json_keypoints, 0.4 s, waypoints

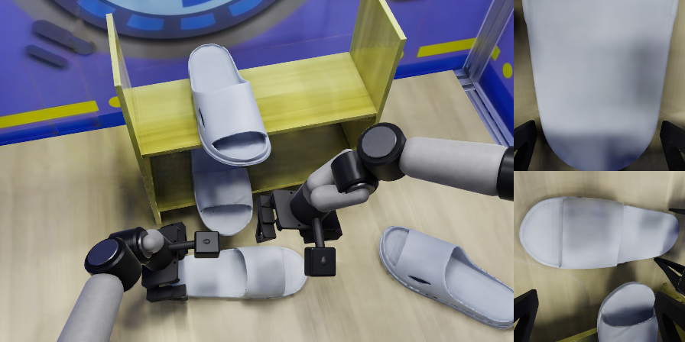R 401 -25 146, 3 36 -93, 5 93 36, 85. L 429 155 17, -6 -31 -95, -99 14 1, 89. Camera 28 104 941, 54 -12 -84, -22 -98 0
{"right": {"points": [398.3, -68.3, 258.4, 398.9, -74.2, 127.6, 403.8, 23.3, 165.1]}, "left": {"points": [436.1, 192.3, 130.9, 375.1, 162.6, 17.8, 483.1, 147.0, 16.4]}}

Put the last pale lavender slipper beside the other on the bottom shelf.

{"right": {"points": [397.2, -60.4, 219.9, 396.6, -67.5, 88.1, 402.1, 34.6, 128.4]}, "left": {"points": [437.2, 200.3, 157.9, 375.0, 170.7, 45.3, 483.8, 155.2, 42.9]}}
